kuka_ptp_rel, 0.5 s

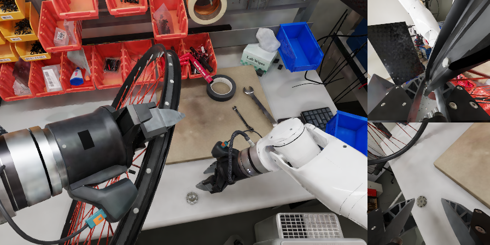R joints 31 -52 -50 -82 101 34 47, 470 -67 65, 0 64 -77, 78 -47 -40, 56. L joints -65 -35 24 -100 -29 -25 -41, 444 10 484, 51 -77 -40, 9 50 -86, 12. Camera 270 6 771, 49 -2 -87, -4 -100 0

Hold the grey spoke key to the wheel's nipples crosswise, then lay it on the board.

R: PTP_REL {A1 2.91, A2 -1.94, A3 -0.24, A4 -3.41, A5 -4.37, A6 -0.47, A7 -1.32}
R: GRIP(55.2)
L: PTP_REL {A1 0.19, A2 2.65, A3 0.06, A4 4.42, A5 -3.85, A6 3.26, A7 1.23}
L: GRIP(0.0)
